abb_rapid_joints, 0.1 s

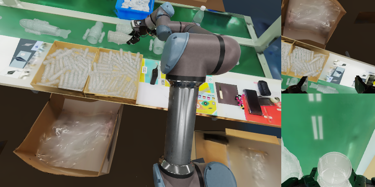R joints 79 -40 67 -124 -51 -80, 840 -163 60, 21 61 -77, -95 32 0, 62. L joints 72 -126 112 -103 -81 -16, 377 370 423, 49 1 -87, -2 100 0, 88. Camera 75 2 757, 45 -19 -87, -21 -97 11
T_ROB_R: MoveAbsJ [78.8,-39.5,67.2,-123.8,-50.7,-79.5], vmax, fine, tool0;
T_ROB_R: g_MoveTo 61.6;
T_ROB_L: MoveAbsJ [72.4,-126.1,111.5,-102.7,-80.5,-16.1], vmax, fine, tool0;
T_ROB_L: g_MoveTo 87.6;

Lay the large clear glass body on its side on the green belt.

T_ROB_R: MoveAbsJ [78.8,-38.3,67.8,-125.5,-50.8,-79.5], vmax, fine, tool0;
T_ROB_R: g_MoveTo 21.4;
